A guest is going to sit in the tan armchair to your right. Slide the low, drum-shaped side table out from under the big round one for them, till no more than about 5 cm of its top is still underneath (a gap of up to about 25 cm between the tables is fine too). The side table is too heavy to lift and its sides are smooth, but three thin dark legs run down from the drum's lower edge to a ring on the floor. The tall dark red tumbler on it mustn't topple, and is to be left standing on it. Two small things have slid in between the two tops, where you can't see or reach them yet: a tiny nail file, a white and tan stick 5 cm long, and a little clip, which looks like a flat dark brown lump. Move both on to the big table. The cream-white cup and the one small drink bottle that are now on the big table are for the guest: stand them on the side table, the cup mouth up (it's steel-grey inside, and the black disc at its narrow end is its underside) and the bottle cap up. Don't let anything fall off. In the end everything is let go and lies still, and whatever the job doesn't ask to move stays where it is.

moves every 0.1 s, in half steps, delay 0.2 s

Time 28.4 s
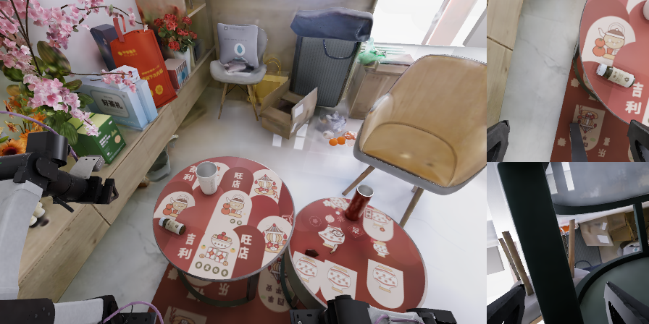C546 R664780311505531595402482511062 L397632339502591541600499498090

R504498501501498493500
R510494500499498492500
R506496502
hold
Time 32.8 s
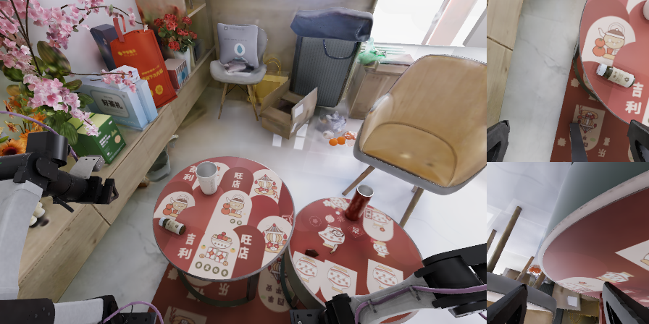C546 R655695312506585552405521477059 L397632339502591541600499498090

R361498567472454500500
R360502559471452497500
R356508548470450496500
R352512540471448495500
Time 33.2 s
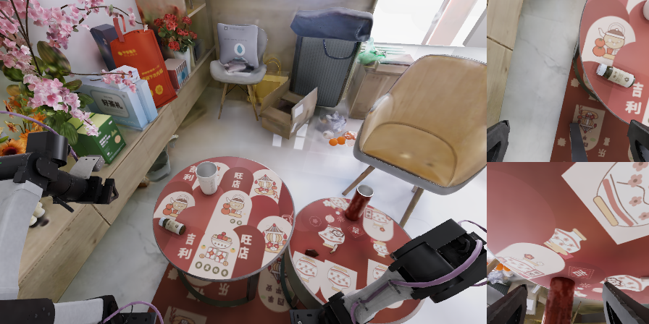C546 R631692327494591541415517450059 L397632339502591541600499498090

R349518524469446493500
R349524514469446490500
R352530499469444485500
R357534489468444482500
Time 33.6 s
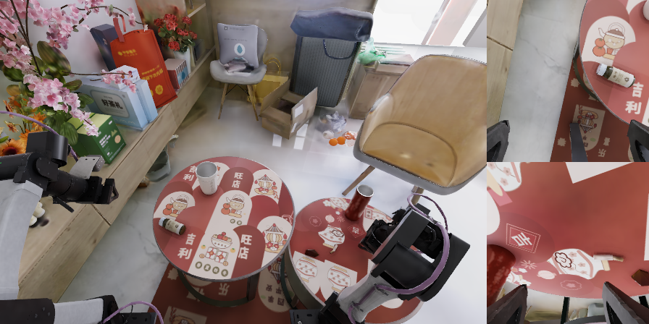C546 R604693336485595527438512423059 L397632339502591541600499498090

R371540478469446478500
R386544475472450475500
R415546472476460473500
R438546478481468469500
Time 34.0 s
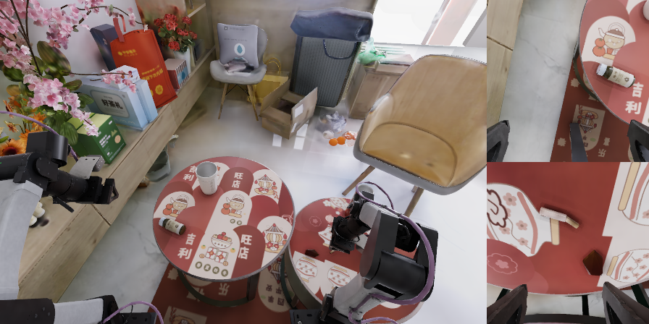C546 R578698335486599507472503404059 L397632339502591541600499498090

R465542489488480470500
R482542493490488471500
R500534497492498478500
R511524499495504483500
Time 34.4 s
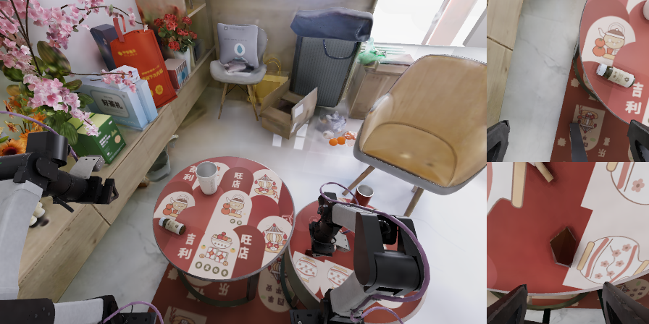C546 R566703332497600499491498400059 L397632339502591541600499498090

R516516500497506487500
R514514499496506492500
R513512497496506492500
R510512498495504493500
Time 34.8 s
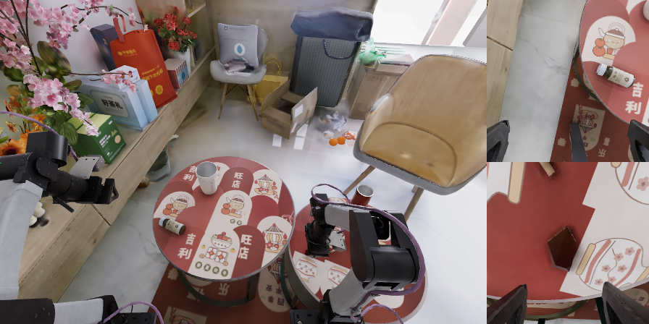C546 R566705332501600499492499400059 L397632339502591541600499498090

R508510496497504495500
R507508498
R503502500
hold
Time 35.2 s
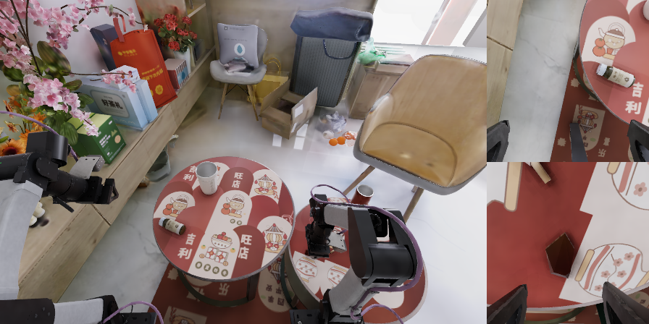C546 R567706332503600497490497401059 L397632339502591541600499498090

hold
hold
R502518501
R504534501497502500500
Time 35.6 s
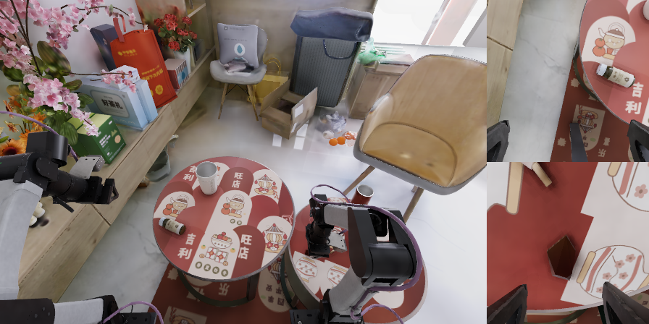C546 R567706332504600497490498401059 L397632339502591541600499498090

R503544503
R503544505
R505538509504504498500
R506534512506504499500
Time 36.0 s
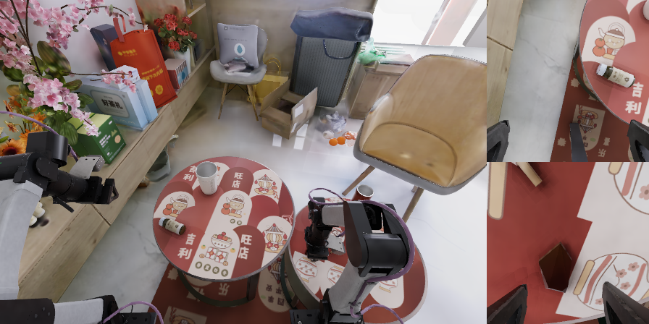C546 R567712331504600493490494401059 L397632339502591541600499498090

R506520512506502499500
R504508511
R504504511506502499495
R504504511506502499495
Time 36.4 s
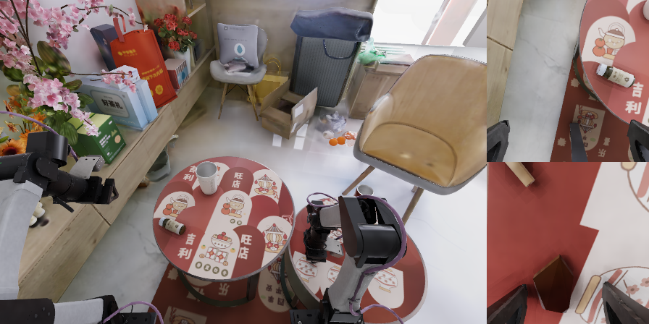C546 R568716331504600494489494401058 L397632339502591541600499498090

R504504508504502501494
R503504505503502500494
R503504503502500501494
R501502498500500500494
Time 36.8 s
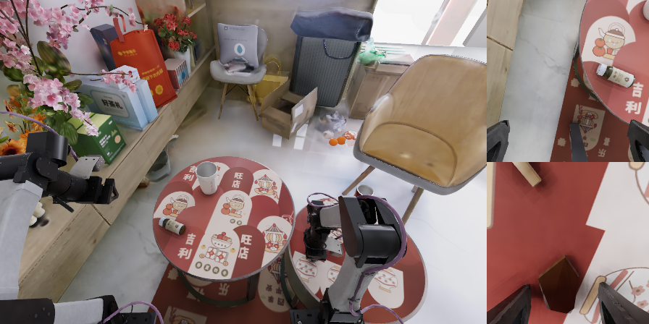C546 R568716332504600496488497401050 L397632339502591541600499498090

R501502498497500500494
R500502497497500500494
R500502497497500500494
R501502496497500500494
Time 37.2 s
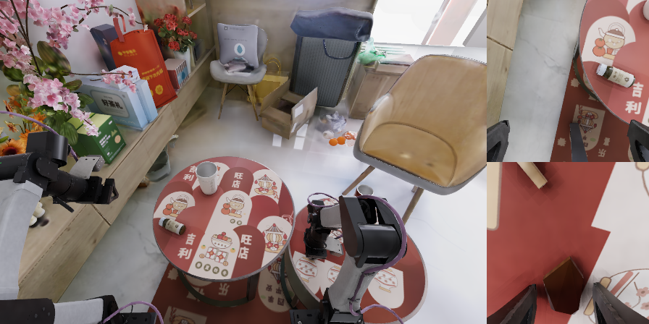C546 R568716332504600497488497401042 L397632339502591541600499498090

R501502496497500500494
R501502496497500500494
R499502494497500500494
R499502494497500500494
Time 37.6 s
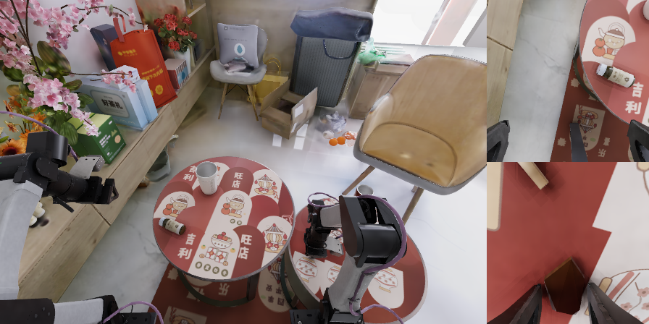C546 R568716333504600497488497401033 L397632339502591541600499498090

R499502494497498500494
R499502494497498500494
R499502494497498500494
R499502494497500500495
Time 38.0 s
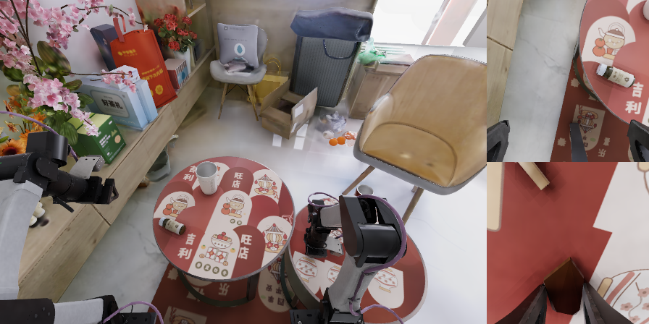C546 R568716333504600497488497401027 L397632339502591541600499498090

R499502494497500500495
R499502494497500500507
R499502494
R499502494
